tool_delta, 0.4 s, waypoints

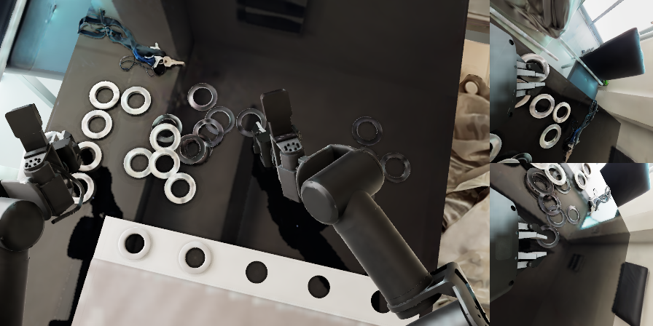R 48 926 321, -19 75 64, 96 0 28, 30. L -382 925 293, -23 74 63, 94 0 33, 13. Camera 968, 0 97 25, 100 0 0

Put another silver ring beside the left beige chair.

R513501532500500500501 L491500510500500500487
